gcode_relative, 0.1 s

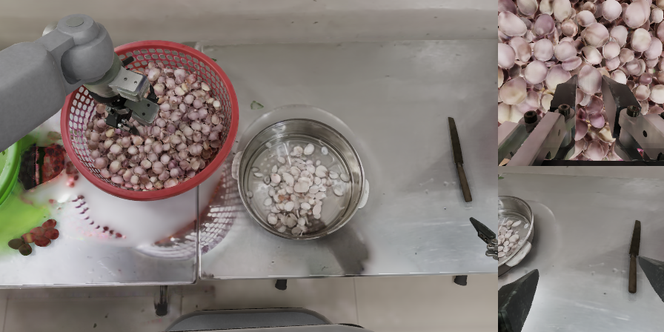R 294 -456 211, 75 31 -59, 37 -93 -3, 88. L 511 231 124, -4 -9 -99, -91 42 0, 21. Camera 114 1 1040, 32 -1 -95, -2 -100 0

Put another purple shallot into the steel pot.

T2 G91 G1 X-1.7 Y-2.4 Z7.6 A0.0 B0.0 C0.0 S13.0
